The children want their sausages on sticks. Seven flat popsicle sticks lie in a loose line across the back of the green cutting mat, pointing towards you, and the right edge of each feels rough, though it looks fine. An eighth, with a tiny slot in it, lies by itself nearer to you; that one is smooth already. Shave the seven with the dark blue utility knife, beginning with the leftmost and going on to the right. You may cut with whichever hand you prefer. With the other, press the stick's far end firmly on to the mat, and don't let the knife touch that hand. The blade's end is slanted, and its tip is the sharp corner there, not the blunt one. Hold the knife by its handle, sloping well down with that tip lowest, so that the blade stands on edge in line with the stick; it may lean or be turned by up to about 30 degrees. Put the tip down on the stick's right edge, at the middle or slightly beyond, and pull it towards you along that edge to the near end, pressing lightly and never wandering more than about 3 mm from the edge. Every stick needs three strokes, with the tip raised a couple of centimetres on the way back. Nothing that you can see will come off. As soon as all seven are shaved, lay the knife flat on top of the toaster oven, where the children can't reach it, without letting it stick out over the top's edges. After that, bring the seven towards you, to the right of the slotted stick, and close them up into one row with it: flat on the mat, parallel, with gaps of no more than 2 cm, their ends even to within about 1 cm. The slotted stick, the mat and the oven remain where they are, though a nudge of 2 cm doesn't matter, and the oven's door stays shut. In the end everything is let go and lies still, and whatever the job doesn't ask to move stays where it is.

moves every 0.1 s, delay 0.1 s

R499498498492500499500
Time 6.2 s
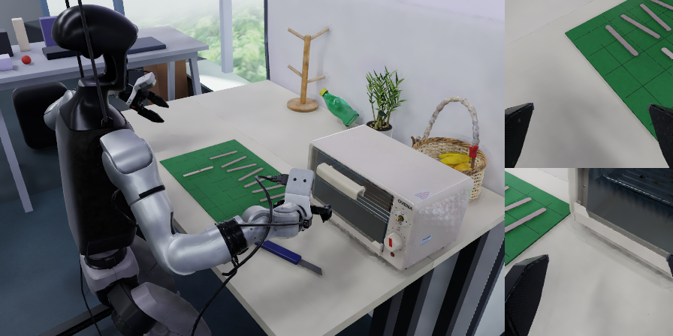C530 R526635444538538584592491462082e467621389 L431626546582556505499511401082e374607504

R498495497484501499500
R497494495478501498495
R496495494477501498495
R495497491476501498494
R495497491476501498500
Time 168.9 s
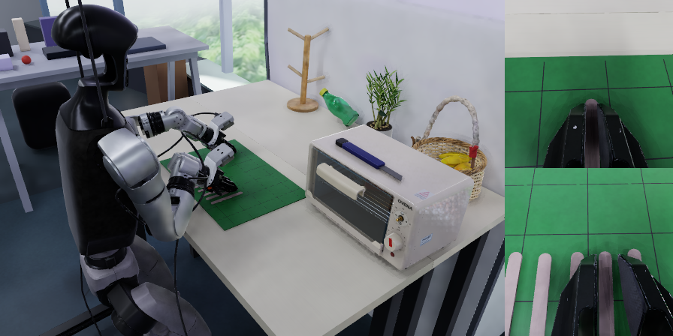C530 R485652487568561540553497415015e453633426 L483654538566565538550499414007e412620507

R501477497501485497500 L498504497499500501493
R504477490501480496517e513500483 L498502498499500501493
R504477486501479496517e515500479 L498500498
R504479476501480498532 L494490488
R503480469500480500524 L489480480
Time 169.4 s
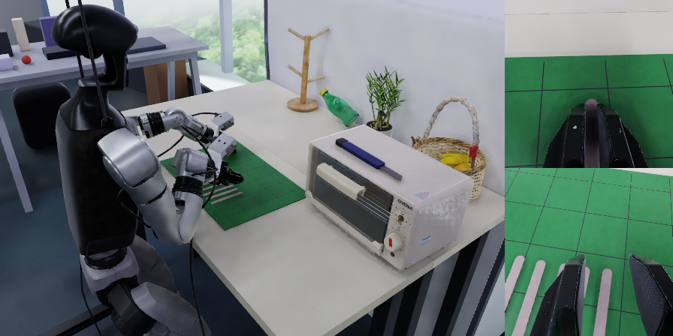C530 R487642483562557555569494428035e458633421 L482654538565566538551500414007e411621507

R500486476501485502514 L492478481
R492488475500488505524 L494477478500499496493
R486492470498491507523e513492474 L491483474500498496493
R485492469497493507513e517488469 L490486472500499497493
R489496482498496506500 L490485473501499497493
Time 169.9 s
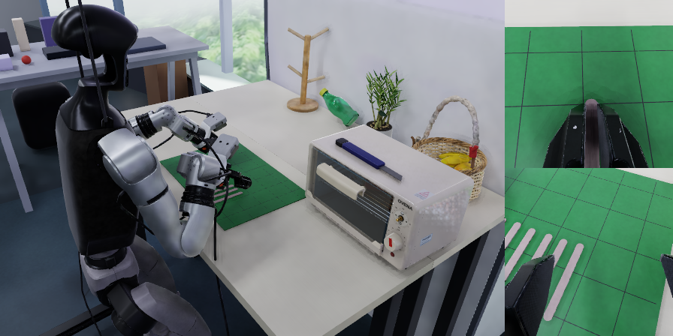C530 R486636470549559564581495442074e464631411 L476650527563568538552500414007e407624503

R491498496501498506500 L490489473501499497493
R497500500500499503500 L490492473500499497493
R499501499e509492491 L495492484500500497493
Re510490489 L496494486
R500501498 L495497488
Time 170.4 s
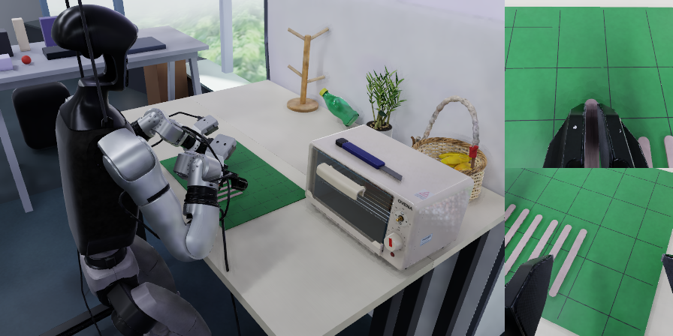C530 R484635468545561565583498444075e467628405 L472647517563567539553501415007e405629497

L495499486
R502500499 L497499488500500498493
R503500499 L499499488
R502500499e507493494 L499499490
Re507493493 L499499491
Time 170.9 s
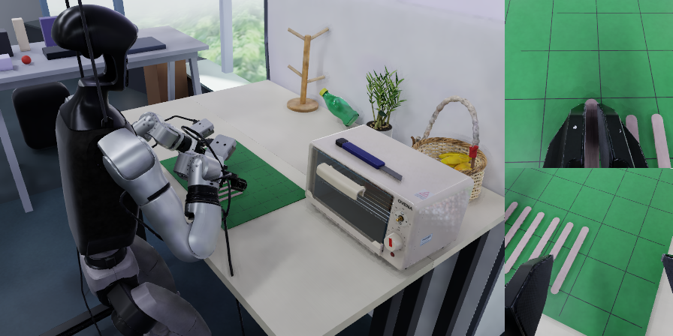C530 R483635468544562565583499445075e469626404 L469648513563567540553501415007e403631494

L498499491
L499498492
L500498495
L501498497
L501498498
